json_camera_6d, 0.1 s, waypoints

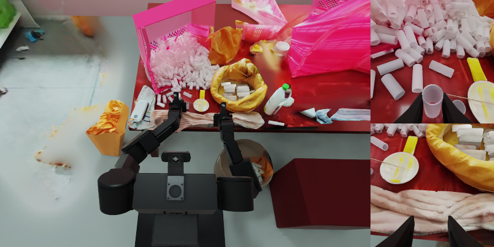R 201 -46 1249, -5 -35 94, 100 -5 3, 38. L -31 -145 1336, 15 -58 80, 98 2 -17, 21. Camera 1198, 0 -48 -88
{"right": {"position": [0.201, -0.046, 1.249], "rotation": [-0.039, -0.935, -0.353, 0.998, -0.053, 0.031], "gripper": 0.038}, "left": {"position": [-0.031, -0.145, 1.336], "rotation": [-0.082, -0.815, -0.573, 0.985, 0.022, -0.174], "gripper": 0.021}}

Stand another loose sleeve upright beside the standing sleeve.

{"right": {"position": [0.201, -0.046, 1.250], "rotation": [-0.039, -0.933, -0.358, 0.998, -0.055, 0.036], "gripper": 0.038}, "left": {"position": [-0.034, -0.128, 1.362], "rotation": [0.063, -0.769, -0.636, 0.983, 0.159, -0.094], "gripper": 0.017}}
